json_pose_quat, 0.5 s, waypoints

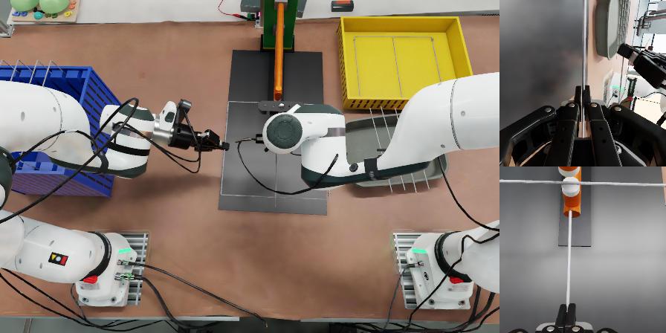R 340 -25 179, 37 -2 -93, -5 -100 0, 4. L 324 139 173, -5 -87 -48, -3 -48 88, 6. Camera -48 32 1041, 33 3 -94, 0 -100 -3
{"right": {"position": [0.340, -0.025, 0.179], "rotation": [0.006, 0.981, -0.023, 0.190], "gripper": 0.004}, "left": {"position": [0.324, 0.139, 0.173], "rotation": [0.508, 0.861, -0.023, -0.013], "gripper": 0.006}}

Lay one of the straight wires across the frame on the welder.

{"right": {"position": [0.343, -0.024, 0.187], "rotation": [0.005, 0.980, -0.026, 0.197], "gripper": 0.000}, "left": {"rotation": [0.507, 0.862, -0.021, -0.014], "gripper": 0.000}}
